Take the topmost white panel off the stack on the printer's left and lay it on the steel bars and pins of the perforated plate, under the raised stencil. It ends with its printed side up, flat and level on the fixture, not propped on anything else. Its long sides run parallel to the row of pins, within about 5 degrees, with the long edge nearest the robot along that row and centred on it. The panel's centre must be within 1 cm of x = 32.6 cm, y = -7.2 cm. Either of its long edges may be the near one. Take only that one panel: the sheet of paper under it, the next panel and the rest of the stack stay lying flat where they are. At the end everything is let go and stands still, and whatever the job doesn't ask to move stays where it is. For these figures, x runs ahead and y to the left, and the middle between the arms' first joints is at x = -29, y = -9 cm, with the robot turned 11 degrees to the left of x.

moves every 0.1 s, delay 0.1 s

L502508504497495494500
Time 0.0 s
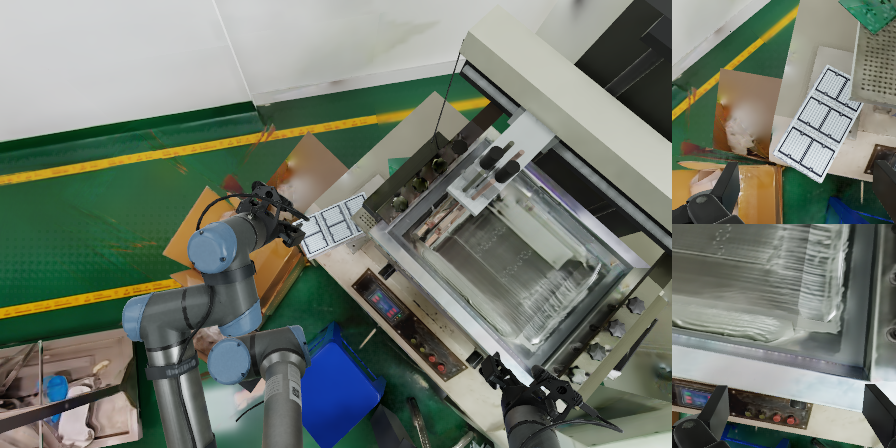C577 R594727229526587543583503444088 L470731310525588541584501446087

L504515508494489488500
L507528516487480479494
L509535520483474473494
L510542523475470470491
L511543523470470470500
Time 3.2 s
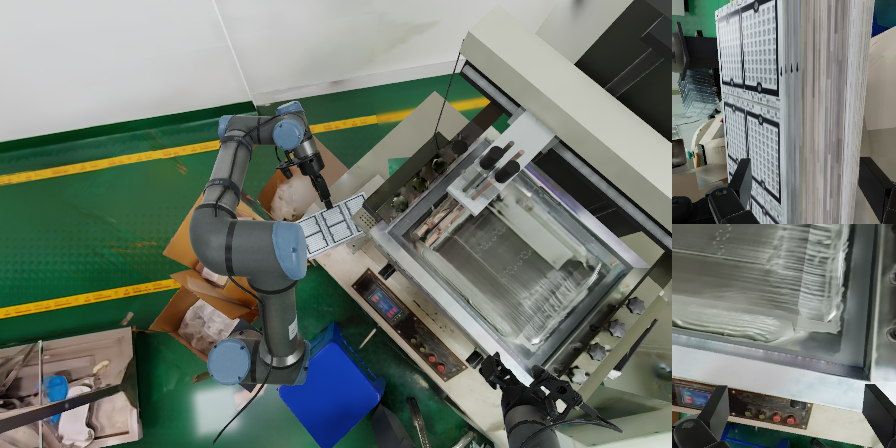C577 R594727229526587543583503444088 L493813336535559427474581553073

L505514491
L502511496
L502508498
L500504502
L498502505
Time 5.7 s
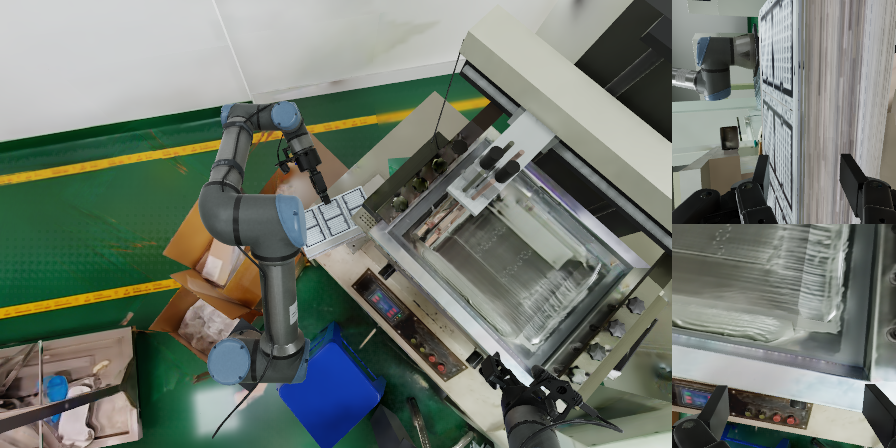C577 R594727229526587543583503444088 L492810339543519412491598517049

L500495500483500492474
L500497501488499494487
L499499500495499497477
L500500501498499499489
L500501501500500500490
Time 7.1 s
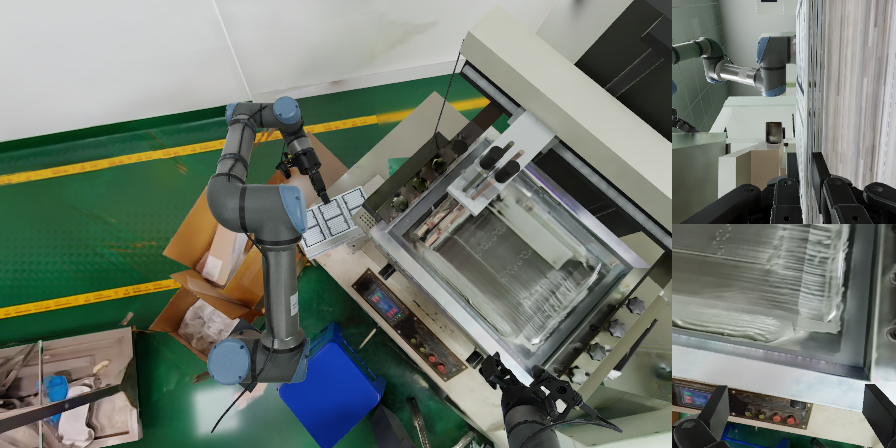C577 R594727229526587543583503444088 L492808339544500410500600500011

L500500500500500500489
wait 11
L498492502501499500498
L496485504502498501498
L488471506508489505498
L483463506514482508498
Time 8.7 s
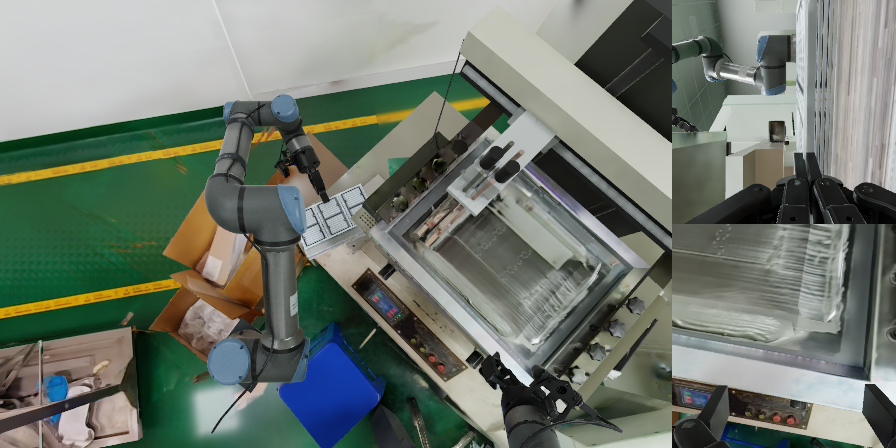C577 R594727229526587543583503444088 L491804340547503412498600503002

L477454503520472514498
L476453500522467518498
L476452494520461522498
L479454490518460523498
L487455482512458522498
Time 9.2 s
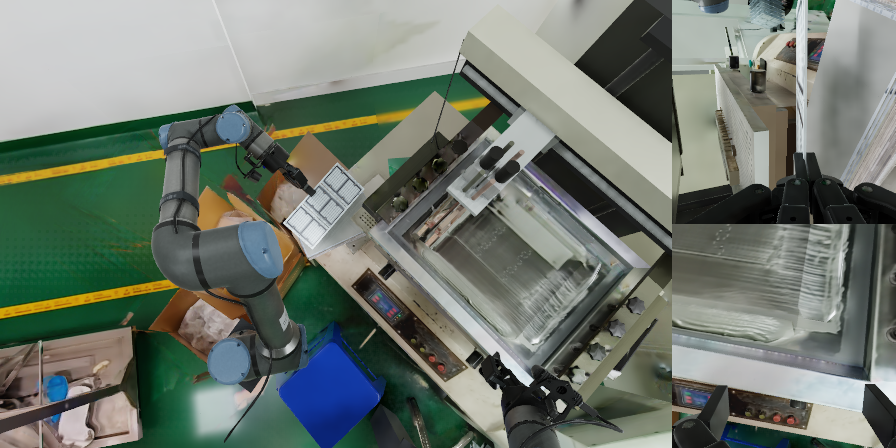C577 R594727229526587543583503444088 L480783339577545454461589522002

L493457477509458520498
L504459469504459515498
L510462464502460512498
L519467458500463506498
L523470456500465504498
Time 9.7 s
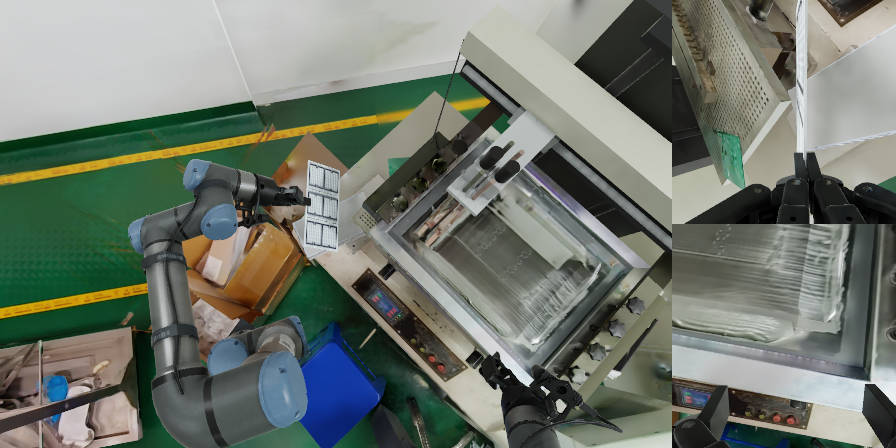C577 R594727229526587543583503444088 L482765324575566509435575492002

L530478454500471500498
L535483453501474499498
L540490450501479497498
L542492449502482496498
L542497447502487496498
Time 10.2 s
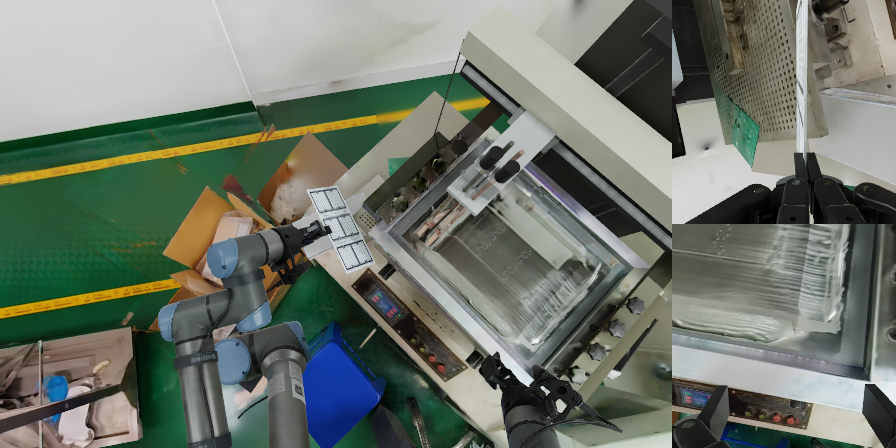C577 R594727229526587543583503444088 L499758303566564538444577468002

L542499447503490496498
L543502447503492496498
L543503448503493495498
L543505451504494494498
L543506454504495494498
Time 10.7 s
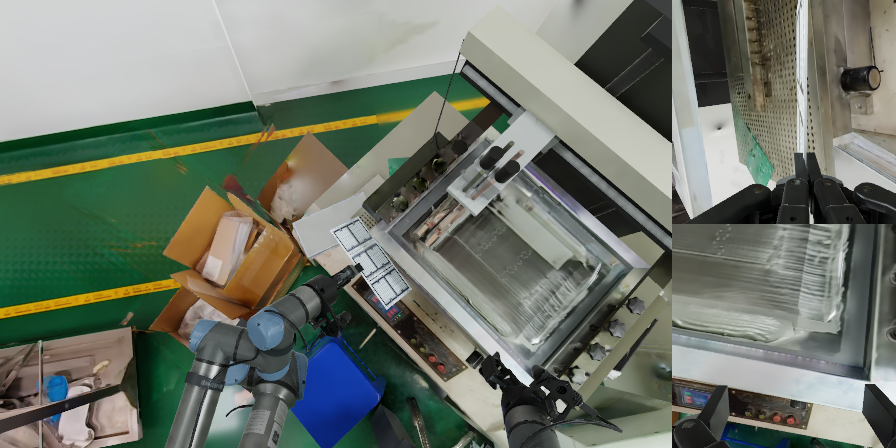C577 R594727229526587543583503444088 L519758279565557551455582465002

L545509458505496492498
L545510460506496492498
L546513465508497490498
L546513468509497490498
L549514475510497488498
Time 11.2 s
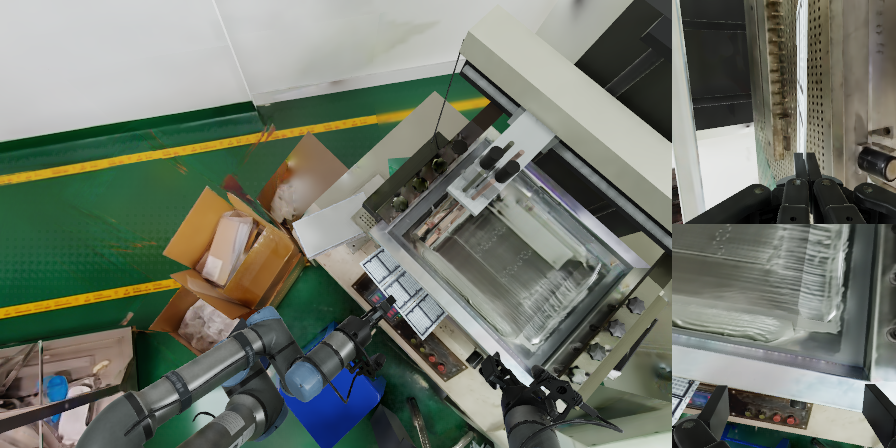C577 R594727229526587543583503444088 L540763263568542560468591473002

L552514477510497487498
L554515487510496488498
L554514495510496489498
L541509504507496493498
L529506508504498496498
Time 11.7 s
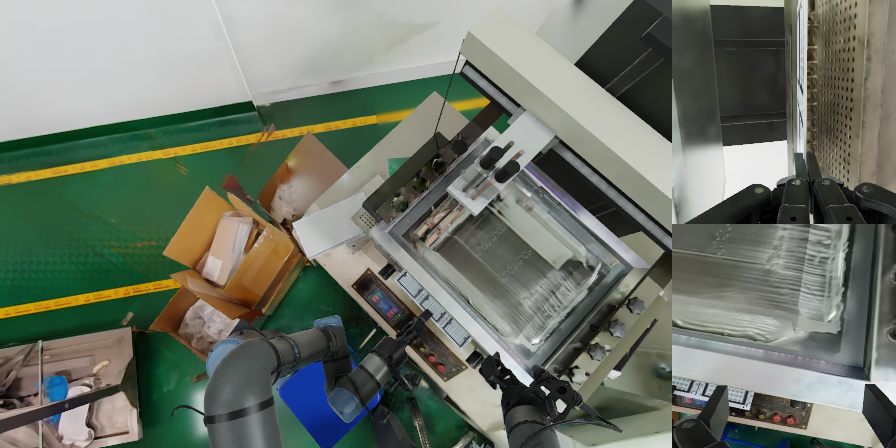C577 R594727229526587543583503444088 L564769258570519569486598487002

L512500506
L505500503
hold
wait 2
L505499506
L511499512
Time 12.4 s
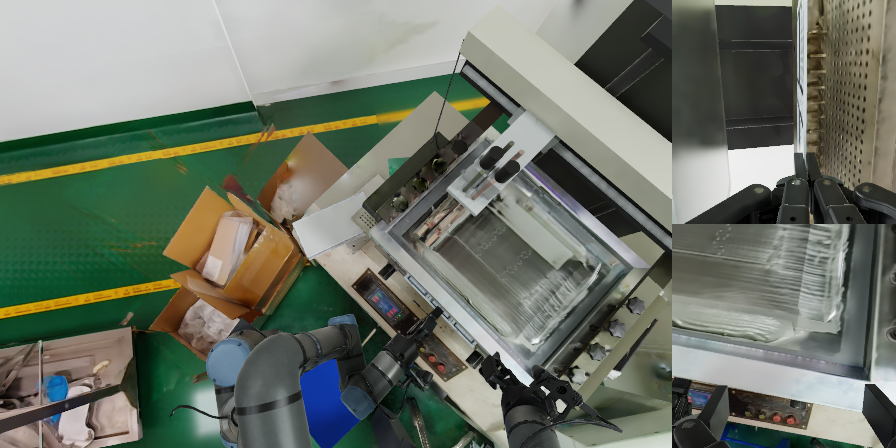C577 R594727229526587543583503444088 L568769260569518570487598488002

L524500524
L532501532
L537502537499500501498
L536503536498500502498
L532504532496500504498
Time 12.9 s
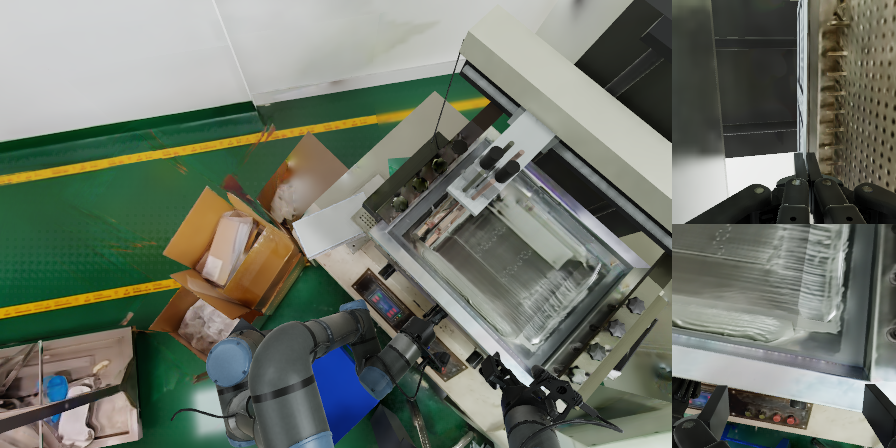C577 R594727229526587543583503444088 L581770273569519569486598487002

L529506529495500504498
L520507520495500505498
L514507514495500505498
L506506507495500505514
L504503505496499504508
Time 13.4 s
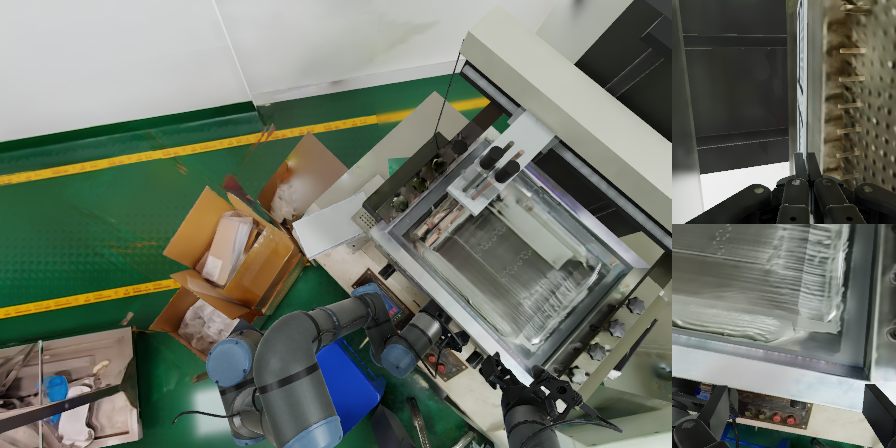C577 R594727229526587543583503444088 L590773282567530567479595479002

L502505503496499505522
L503506503495500505510
L503507502494500505525
L503508503494500505513
L502506503496500504515
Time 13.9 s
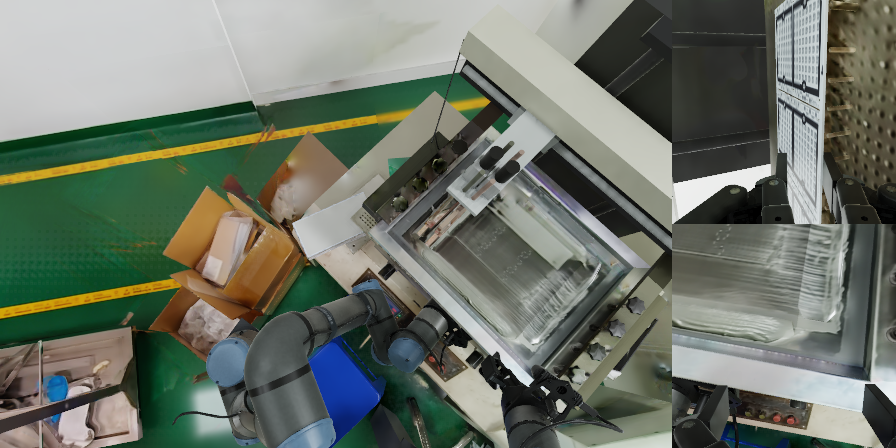C577 R594727229526587543583503444088 L591777284564541565471591471036

L501504502497500503500
L498501499
L496499496
L492496492501500498500
L490493490502500497500
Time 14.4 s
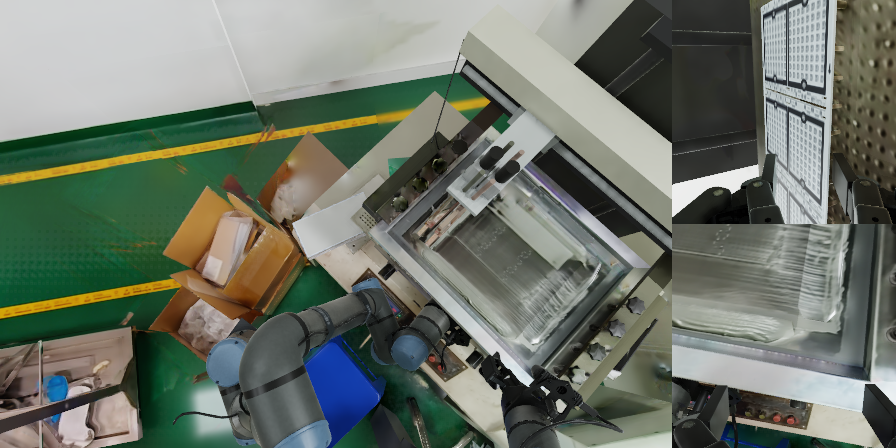C577 R594727229526587543583503444088 L590777283563544564469590469040

L492492492503500497500
L496492495503500498500
L499496498
hold
hold
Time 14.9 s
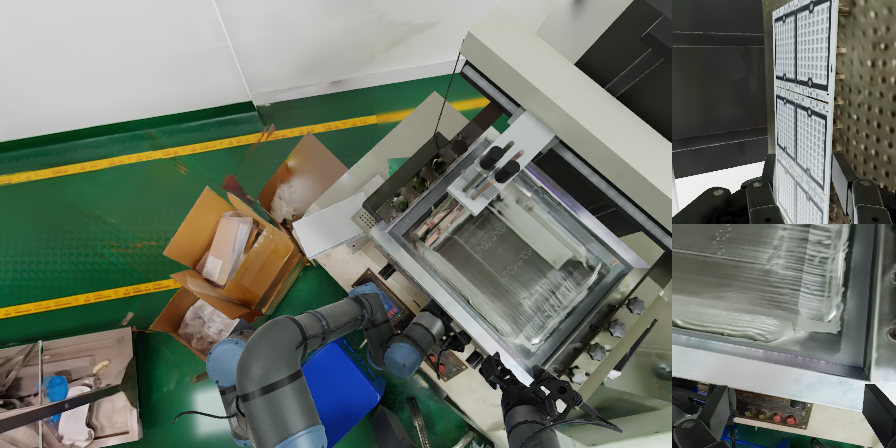C577 R594727229526587543583503444088 L588775281564540565472592472040

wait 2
L501501501
L503501503
L507501506
L509500509
L509500509
L508500508
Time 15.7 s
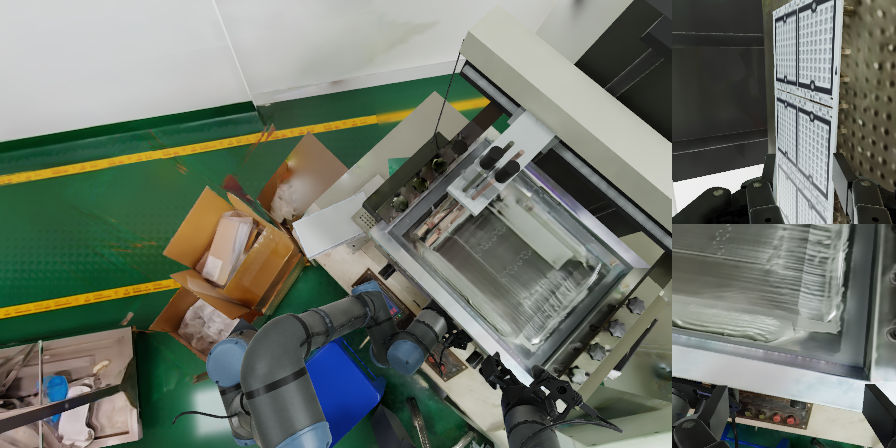C577 R594727229526587543583503444088 L591775283564540565472592472040

L506500506
L504500505
L502500503
L501500502
hold
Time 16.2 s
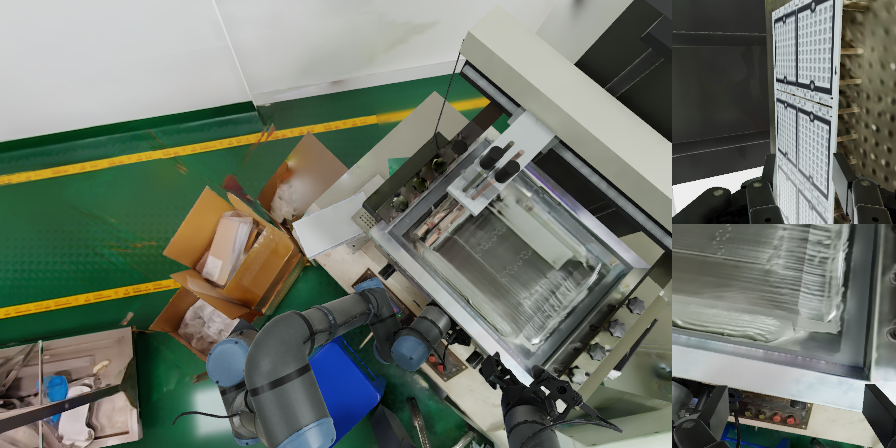C577 R594727229526587543583503444088 L592775284564540565472592472040

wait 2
L495499496
L490499491
L478497479501500499500
L470495470
L461494460502500498500
L457494457
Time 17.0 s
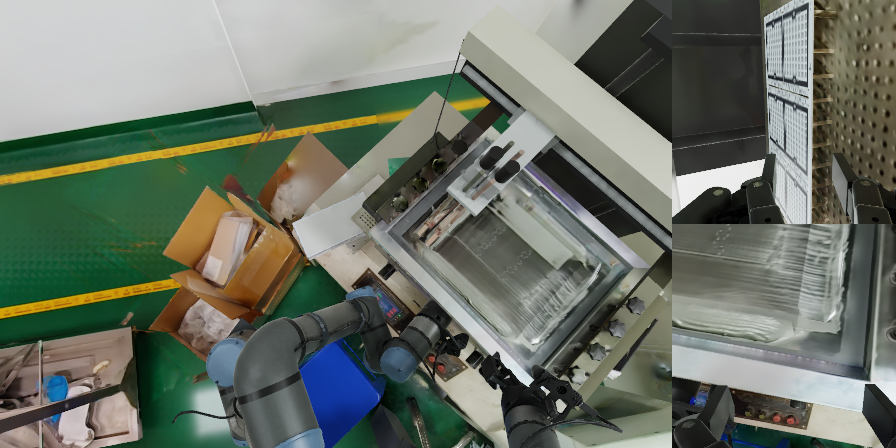C577 R594727229526587543583503444088 L582774275565538566473592473040

L458494458502500498500
L461494462501500498500
L471495472
L479496479501500498500
L490498490
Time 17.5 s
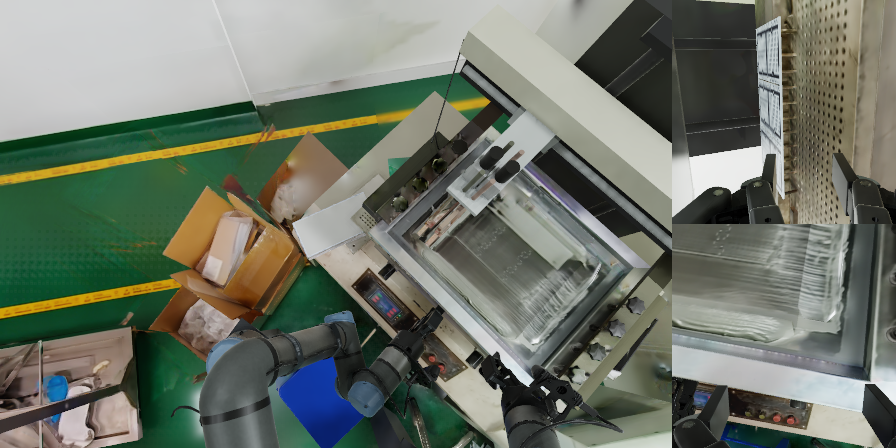C577 R594727229526587543583503444088 L567772259565536567475593475040

L496499495
hold
hold
hold
hold
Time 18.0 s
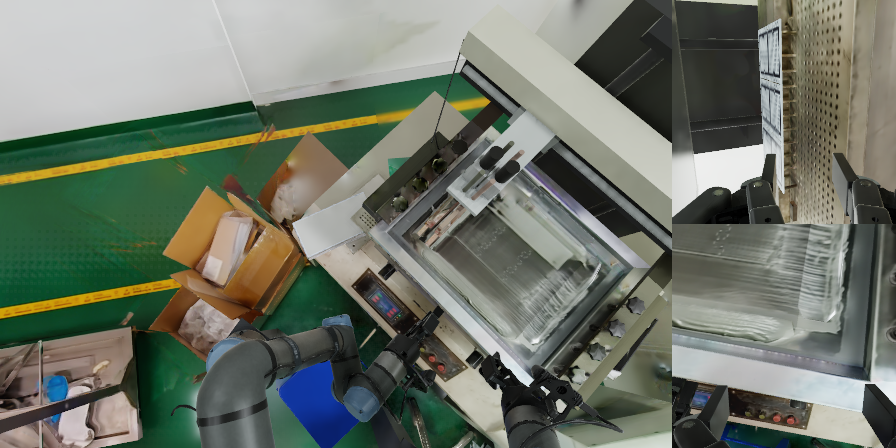C577 R594727229526587543583503444088 L566772258566535567476594475040

hold
hold
hold
hold
hold
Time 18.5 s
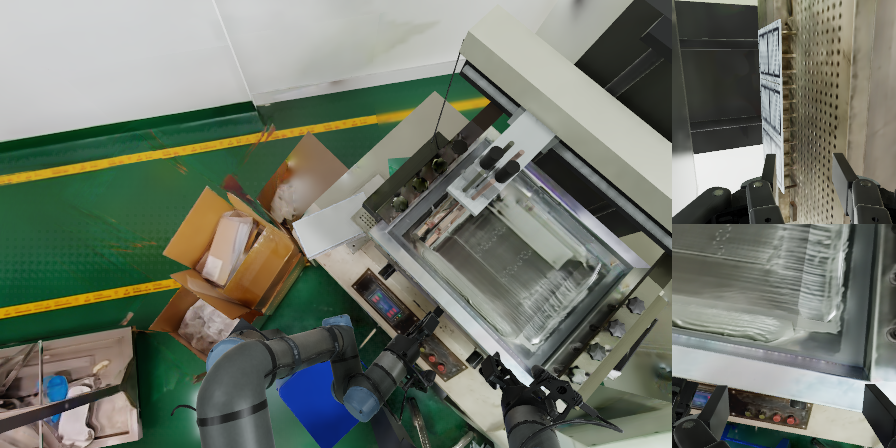C577 R594727229526587543583503444088 L566772258566535567476594475040

hold
hold
hold
hold
hold
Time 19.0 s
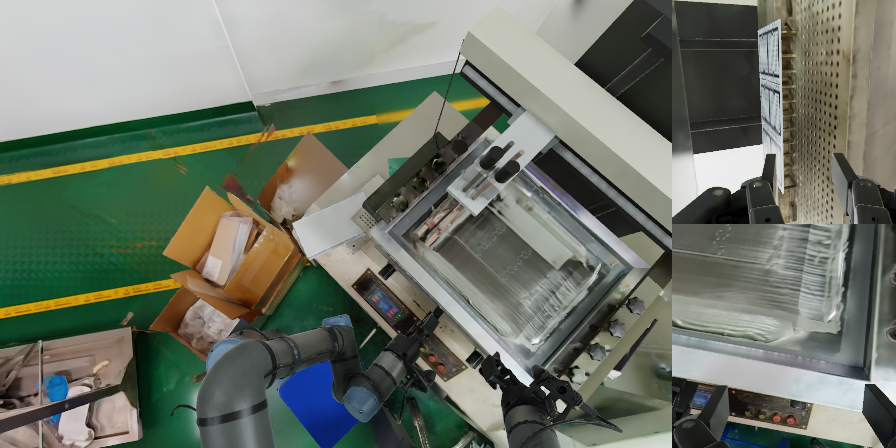C577 R594727229526587543583503444088 L566772258566535567476594475040

done
